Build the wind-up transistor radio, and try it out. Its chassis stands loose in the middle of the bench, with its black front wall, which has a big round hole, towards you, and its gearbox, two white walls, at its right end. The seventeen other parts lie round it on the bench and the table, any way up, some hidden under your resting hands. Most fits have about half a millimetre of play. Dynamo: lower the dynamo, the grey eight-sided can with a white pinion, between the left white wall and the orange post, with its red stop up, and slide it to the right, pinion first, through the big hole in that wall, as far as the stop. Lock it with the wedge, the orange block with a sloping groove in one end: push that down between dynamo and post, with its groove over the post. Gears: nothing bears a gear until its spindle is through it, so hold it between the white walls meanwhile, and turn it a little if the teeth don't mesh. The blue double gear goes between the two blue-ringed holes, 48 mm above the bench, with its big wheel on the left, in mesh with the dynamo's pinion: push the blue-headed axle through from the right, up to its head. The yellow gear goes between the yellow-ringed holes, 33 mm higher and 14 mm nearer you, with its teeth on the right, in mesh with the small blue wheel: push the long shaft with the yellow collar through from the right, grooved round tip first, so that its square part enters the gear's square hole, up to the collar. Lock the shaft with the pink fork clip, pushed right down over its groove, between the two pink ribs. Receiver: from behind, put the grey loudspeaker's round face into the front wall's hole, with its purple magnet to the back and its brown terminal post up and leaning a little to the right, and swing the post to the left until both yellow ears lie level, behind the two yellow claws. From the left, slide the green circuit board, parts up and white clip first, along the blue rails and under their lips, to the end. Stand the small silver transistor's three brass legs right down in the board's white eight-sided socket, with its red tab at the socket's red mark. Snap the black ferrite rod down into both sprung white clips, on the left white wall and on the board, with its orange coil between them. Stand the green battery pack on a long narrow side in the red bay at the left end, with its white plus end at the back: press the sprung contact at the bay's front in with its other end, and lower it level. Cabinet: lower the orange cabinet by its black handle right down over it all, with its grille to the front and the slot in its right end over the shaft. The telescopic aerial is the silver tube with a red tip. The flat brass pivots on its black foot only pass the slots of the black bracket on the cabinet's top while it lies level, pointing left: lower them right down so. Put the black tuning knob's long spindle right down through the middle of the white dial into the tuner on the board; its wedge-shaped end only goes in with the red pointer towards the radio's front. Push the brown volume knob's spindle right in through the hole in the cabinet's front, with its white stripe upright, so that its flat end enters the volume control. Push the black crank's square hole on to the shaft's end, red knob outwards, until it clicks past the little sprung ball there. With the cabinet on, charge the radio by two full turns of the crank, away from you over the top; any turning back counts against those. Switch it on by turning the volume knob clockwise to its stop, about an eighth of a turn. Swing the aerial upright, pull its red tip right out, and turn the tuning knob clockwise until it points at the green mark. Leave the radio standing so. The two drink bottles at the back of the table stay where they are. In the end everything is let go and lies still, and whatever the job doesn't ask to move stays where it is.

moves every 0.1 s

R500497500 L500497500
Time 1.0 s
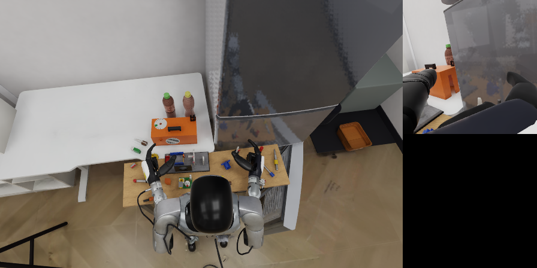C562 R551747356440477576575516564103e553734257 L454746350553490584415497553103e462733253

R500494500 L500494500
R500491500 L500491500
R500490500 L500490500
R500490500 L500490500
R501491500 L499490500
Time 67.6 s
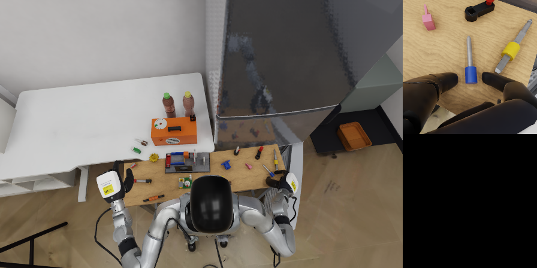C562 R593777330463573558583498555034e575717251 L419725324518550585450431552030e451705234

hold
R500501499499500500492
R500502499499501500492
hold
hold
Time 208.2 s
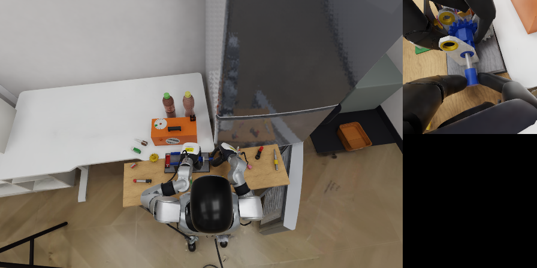C562 R515767350428569492513525596016e552738286 L498766348538592504497497600029e448728295

R500499502
R500500502
R499501501
R499500500
R500500499
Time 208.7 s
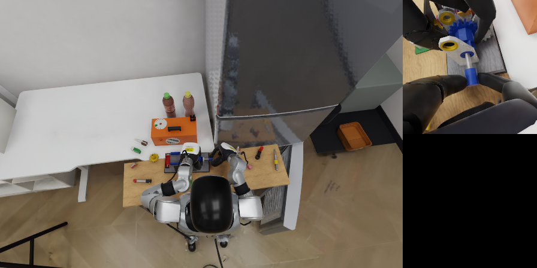C562 R514767350429569491512525596016e552738286 L498766349538592504497497600029e448728295

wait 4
R501500500
R502501501
R501501500
R501501499
R501500499
R500499499
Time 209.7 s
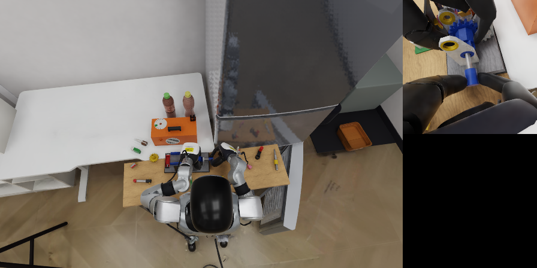C562 R514767350428569491512524596016e552738286 L498766349538592504497497600029e448728295

R499498500
R499498501
R500498502
R499499503
R498500503
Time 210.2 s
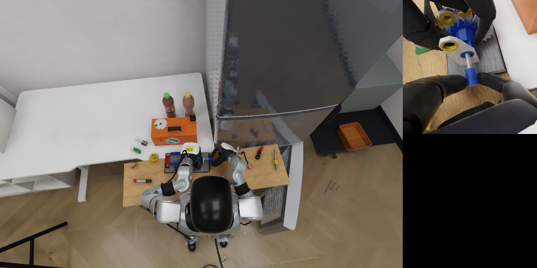C562 R514767350428569491512525596016e552738286 L498766349538592504497497600029e448728295

R498501503
R498501501
R498502500
R499501500
R499500499
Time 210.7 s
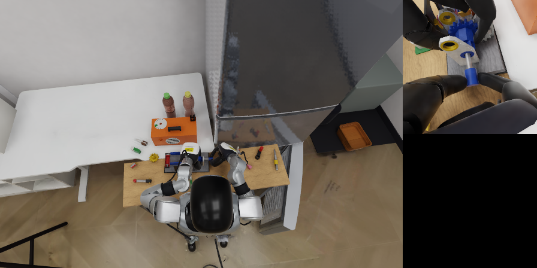C562 R514767350428569491512525596016e552738286 L498766349538592504497497600029e448728295

R499499499
R499498499
R498498501
R498497502
R498498503
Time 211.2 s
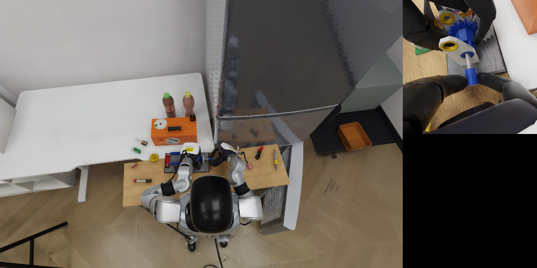C562 R514767350428569491513525596016e552738286 L498766349538592504497497600029e448728295

R499498503
R499499503
R498500503
R499500502
R499500501
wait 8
L499499499
L498499499
hold
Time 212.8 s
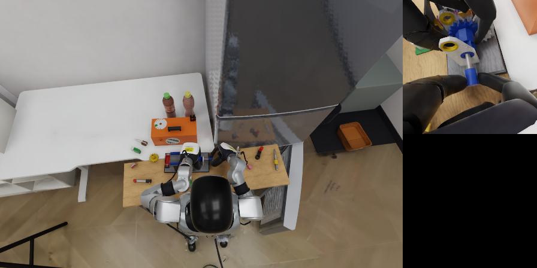C562 R514767350428569491512525596016e552738286 L497766348538592504497497600029e448728295

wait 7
R501500502
R502500502
R501500501
R500500501
hold
R499499501
R500498501
R500498502
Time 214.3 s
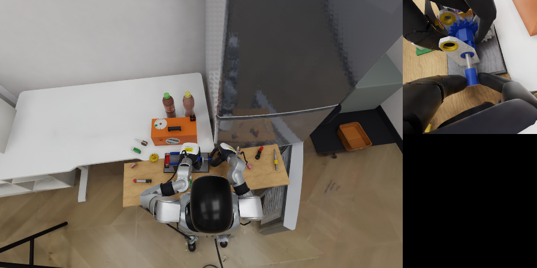C562 R514767350428569490512526596016e551738286 L497766348538592504497497600029e447728295

R500498503
R500499504
R500499504
R499500504
R499500503
R499500503
R499500502
R499500501
R499499502
R498498502
R498498502
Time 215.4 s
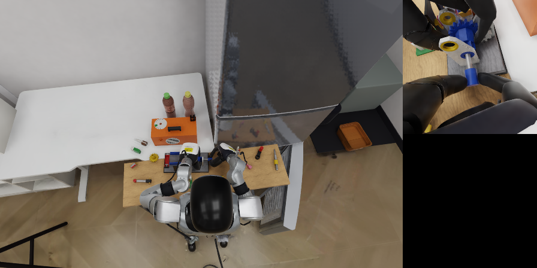C562 R513767350428569491512526596016e551738286 L497766348538592504497497600029e447728295

R498498503
R498498504
R498498504
R498499504
R498500504
R498499503
R499499503
R499499503
R499499503
R499499503
R499499502
R499499503
R499499503
R499499502
R499499502
R499499503 L499502501
R499499502 L498503501
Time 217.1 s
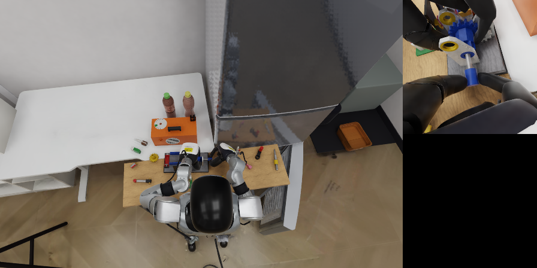C562 R513767350428569491512526596016e551738287 L497766348538592504497497600029e447728294

R499499502 L498503500
R499499502 L498503500
R499499502 L498503500
R499499502 L498503499
R499499502 L498503499
R499499502 L498502499
R499499502 L498502500
R499499502 L498502499
R500500501500501501490 L498503499
R502500500 L498502500
R501500500 L498502500
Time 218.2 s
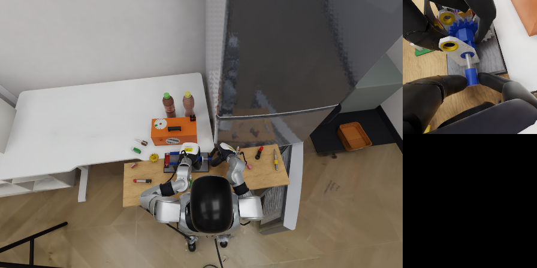C562 R513767350428569491513525596016e551738286 L497766349539592504497496600029e447728294

R500500498 L498502499
R500500499 L498502499
R500499499 L498502499
R499498499 L498502499
R499498500 L498502499
R498498501 L498502499
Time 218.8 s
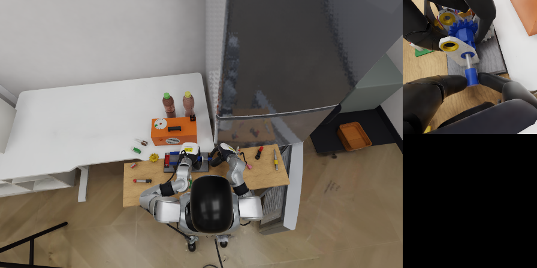C562 R513767350428569492513525596016e551739286 L497766349539592504498496600029e447728294

R498499502 L498502500
R498500502 L498502500
R498500502 L498502499
R498501501 L499502499
R498501500 L499502500
R498500500 L499501500
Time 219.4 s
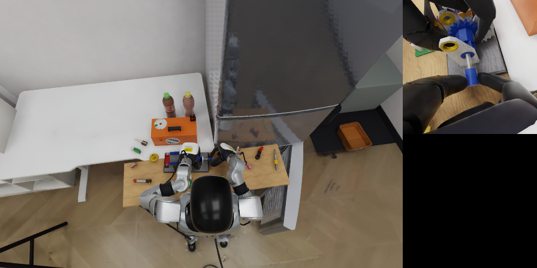C562 R513767350428569492513526596016e551738286 L497766349539592504498496600029e447728294

R498500499 L499501499
R498499499 L499501499
R497498499
R497498500
R497497501
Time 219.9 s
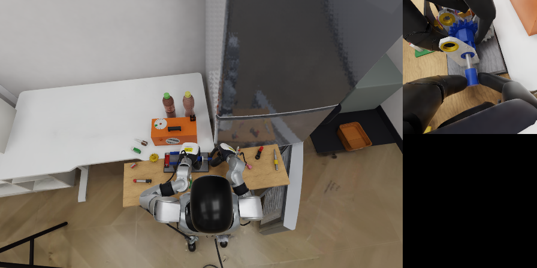C562 R513767350428569492514526596016e551739286 L497766349539592504498496600029e447728294

R497498502
R497498502
R498499502
R498500502
R498500501
R499499501
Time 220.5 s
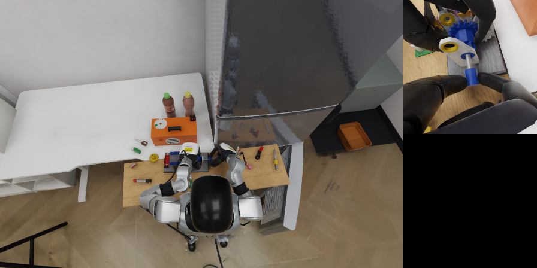C562 R513767350428569492513526596016e551739286 L497766349538592504498496600029e447728294

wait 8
R500500502
R502500503
R502500501
R500501500
R500499500
hold
R500498501
R500497502
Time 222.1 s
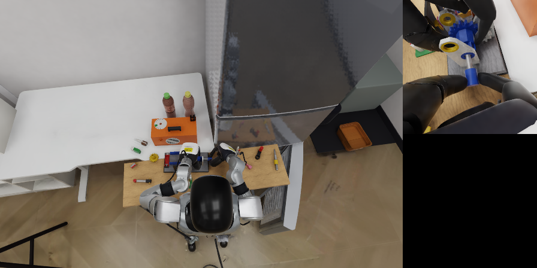C562 R513767350428569491513526596016e551738286 L497766349539592504497496600029e447728294

R499498503
R499498504
R499499504
R498500503
R499501502
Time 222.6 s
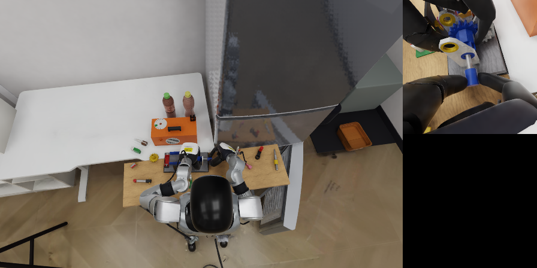C562 R513767350428569491513526596016e551738287 L497766349538592504497496600029e447728294

R499501501
hold
R500500500
R499499500
R499498500
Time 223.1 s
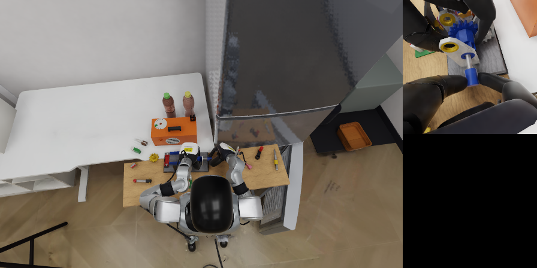C562 R513767350428569491513526596016e550738287 L497766349538592505497496600029e447728294

R498498500
R498497502
R498498503
R499498503
R499499503
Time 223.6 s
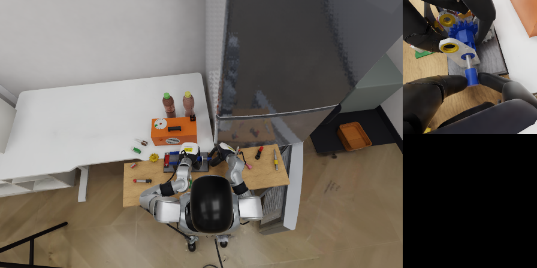C562 R512767350428569491513526596016e550738287 L497766349538592504497496600029e447728294

R499500503
R499500502
R499500501
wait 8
L499499501
L499498503
L499498503
L500498502
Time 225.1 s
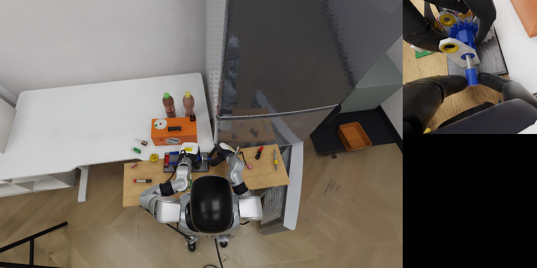C562 R512767350428569491513526596016e550738287 L496766349539592504497497600029e447727294

L500498502
L499498502
L499498503
L500498502
L499498502
L499498502
R501500502 L500498502
R502500503 L500498502
R502500502 L499499502
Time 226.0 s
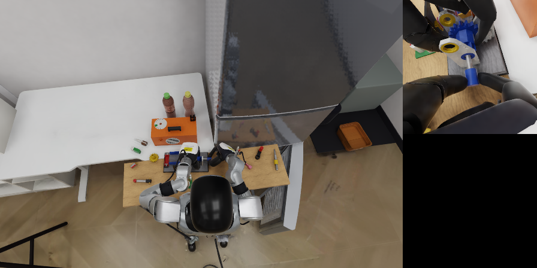C562 R512767350428569491513526596016e550738287 L496766349538592503498498600029e447727294

R501501500 L499499502
R500500500 L500499502
R500498500 L500499502
R500498501 L499499502
R500497502 L499499502
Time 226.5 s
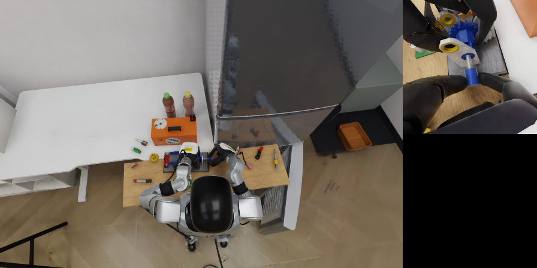C562 R512767350428568491513526596016e550739287 L496766349538592503498498600029e447727294

R500498504
R499498505
R499499504
R499501504
R499501502
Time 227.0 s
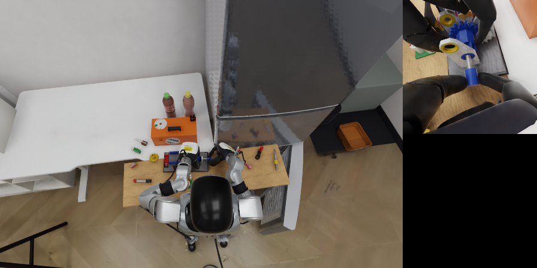C562 R512767350428569491513526596016e550738287 L496766349538592504497497600029e447727294

R500502501
R500501499
R500500498
R500499498
R499498498
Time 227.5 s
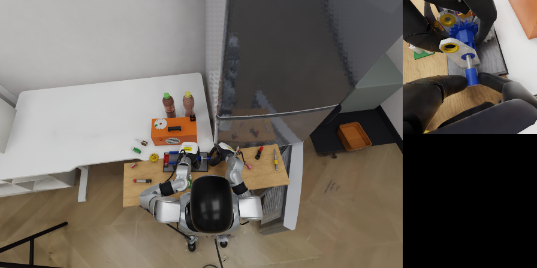C562 R512767350428569492513525596016e550739287 L496766349538592504497497600029e447727294

R499497500
R499497501
R499498502
R499499503
R499500503
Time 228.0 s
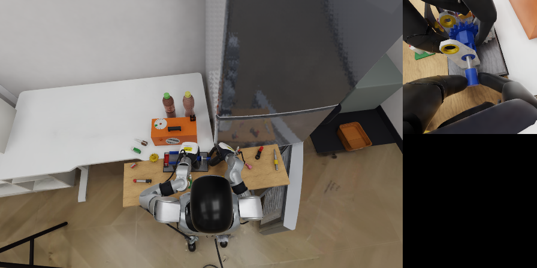C562 R511767350428569491513526596016e550738287 L496766349538592504497497600029e447727294

R500501503
R500501501
R500500500
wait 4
L500500500
L499501500
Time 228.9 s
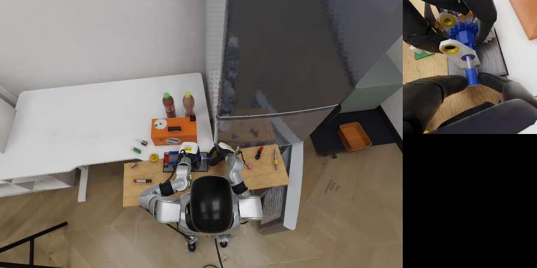C562 R511767351428569491513526596016e550738287 L496766349538592504497497600029e447727294

hold
hold
hold
hold
R501500501
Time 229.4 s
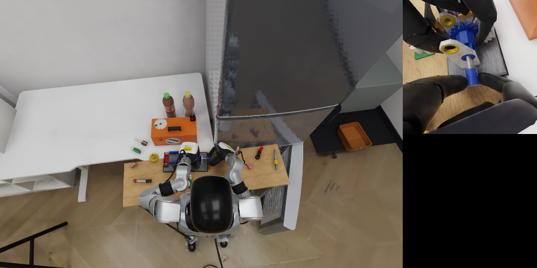C562 R511767351428569491513526596016e550738287 L496766349539592504497497600029e446727294

R502501502
R502501501
R501501499
R501500499
R500499500
R500498501
R500497502
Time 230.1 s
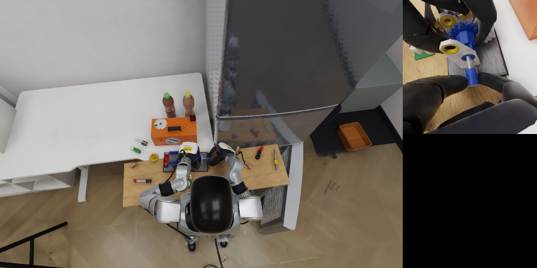C562 R511767351428568491513526596016e550738287 L496766349538592504497497600029e446727294

R500498503
R500499505
R499500504
R499501504
R499502502
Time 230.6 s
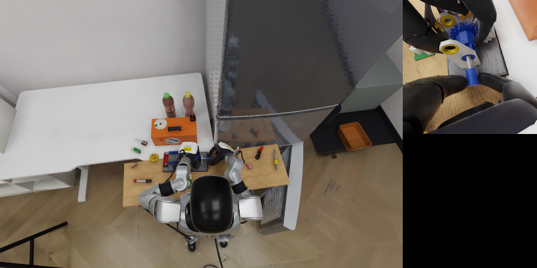C562 R511767351428569491512526596016e549738288 L495766350538592504497496600029e446727294

R499502500
R500502499
R500501499
R500499499
R499498499
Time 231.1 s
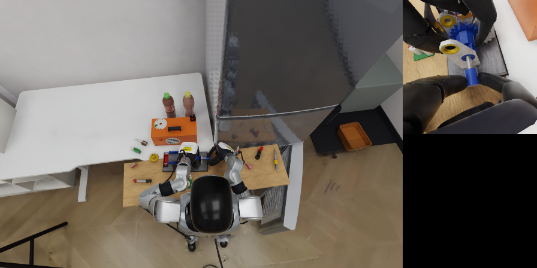C562 R511767351428569492513525596016e549739287 L495766350538592504497496600029e446727294

R499498500
R499497501
R499498502
R499499504
R499500503
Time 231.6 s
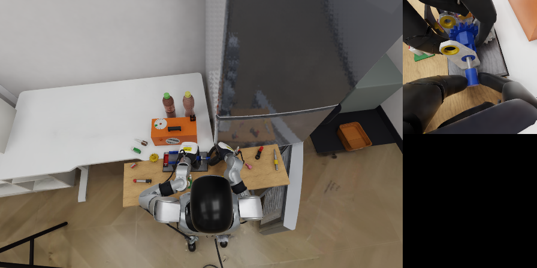C562 R511767351428569491513526596016e549738288 L495766349538592504497497600029e446727294

R499501503
R500501502
R500500501
hold
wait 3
R501499500494501500490
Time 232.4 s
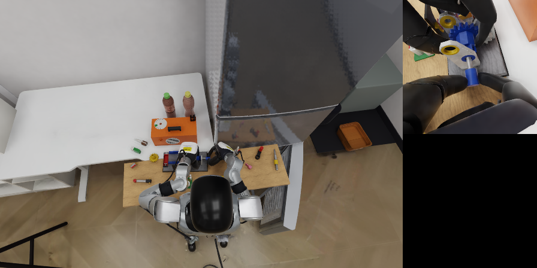C562 R510767351428569490513527596016e549738289 L495766350538592504497497600029e446727294

R502498500487501500490
R501499499488500500490
R500500498494500500490
R499500498505501500490
R498500498513500500490
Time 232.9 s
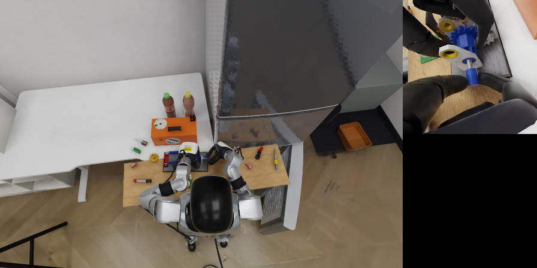C562 R510767351427568486513533594016e549737292 L496766349538592504497497600029e446727294

R498499499519500500490
R498499498520499499490
R499499500513499499490
R499499501506499499490
R499500501494500499490
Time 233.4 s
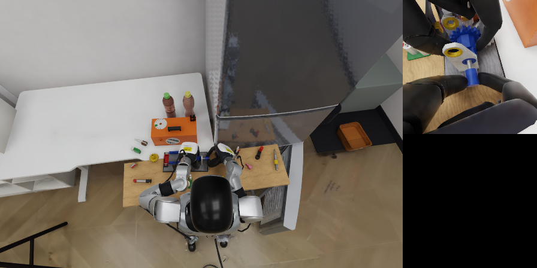C562 R510767350428569499513515598016e548739282 L496766349538592504497497600029e446727294

R500500502487500499490
R500500501481500499490
R502500502480501500490
R502500500487501500490
R500501498494501501490
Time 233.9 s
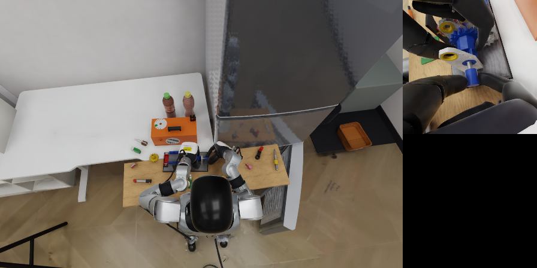C562 R509766351428568483512536593016e548737293 L496766349538592504497497600029e446727294

R499500498506500500490
R498501498513500500490
R498500498518500500490
R498500498520499500490
R499499500513499499490
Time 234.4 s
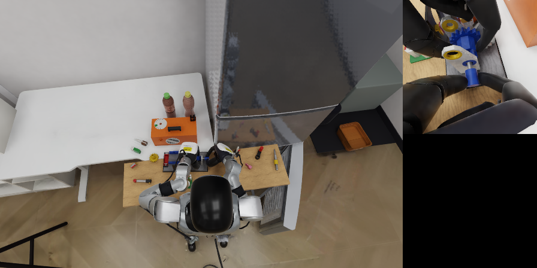C562 R509767350427569498513517598016e548739284 L496766349538592504497497600029e446727294

R499499501506499499490
R500500500494500499490
R500500501487500499490
R501500501481500499490
R501500502480501500490
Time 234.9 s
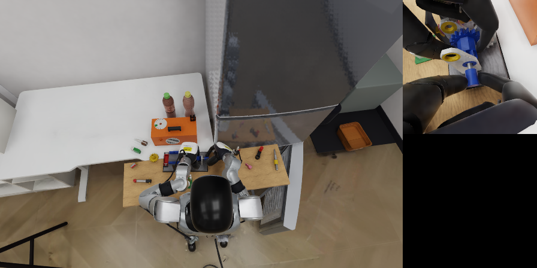C562 R508766351428569488512529595016e548738289 L496766349538592504497497600029e446727294

R501500500487501500490
R499501498494500501490
R499501498506500500490
R498501497513500500490
R499500499511500500490
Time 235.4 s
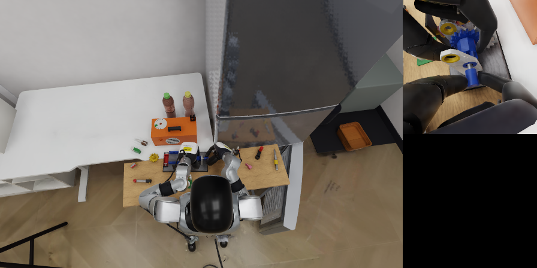C562 R508767351428568490513528595016e547738290 L496766349538592504497497600029e446727294

R500499500506500500490
hold
R501500500
R499500500
hold
R500500500
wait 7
L500499500
L500498501
L499499501
hold
hold
hold
hold
R500499500493500500490
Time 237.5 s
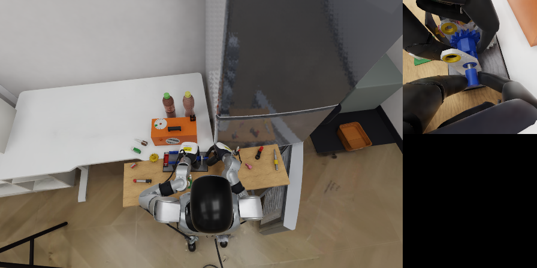C562 R508767351428568491513526596016e547739288 L496766349538592504497497600029e446727294

R501499500486500500490
R501500499488500500490
R500500498494500500490
R498499498505500500490
R497499497512500500490
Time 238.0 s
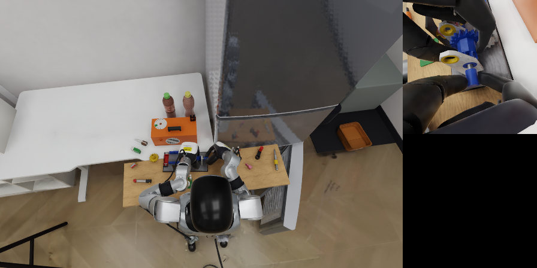C562 R508766351428568487514532594016e547737292 L496766349538592503498497600029e446727294

R496498498519500500490
R495498498520499500490
R495498499513498500490
R495499500506498500490
R495500500494498500490
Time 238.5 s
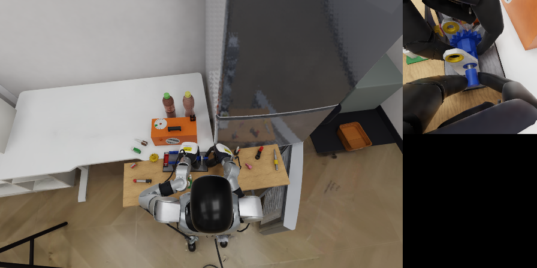C562 R508767350428570501515514598016e547739282 L495766349538592504497497600029e446727294

R497501501487499500490
R498501499481499500490
R500501499480500501490 L502499499
R500500498486500501490 L503499499
R500500497493500501490 L503499499
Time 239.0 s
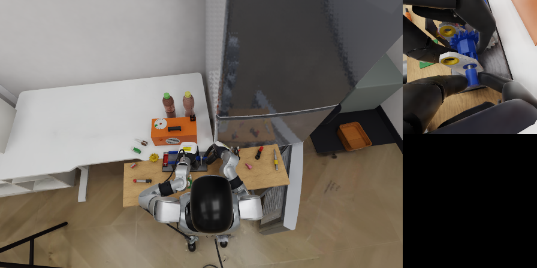C562 R507766351428568485513534593016e546737293 L495766349538592504497497600029e446727294

R499500497504500500490 L502499499
R498499497512499500490
R497498498518499500490
R495498498520499500490
R495499499506499500490
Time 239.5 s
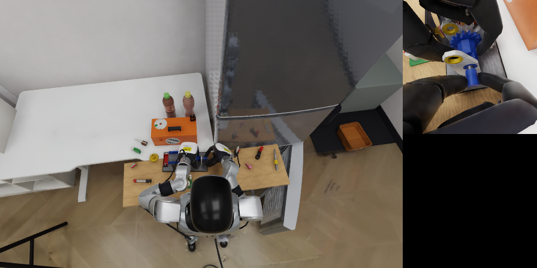C562 R507767350428570499515517597016e546739284 L495766349538592503497498600029e446727294

R495499500492498500490
R496501499489498500490
R498501499494499501490
R498500499 L502499500
R498500499 L502499500
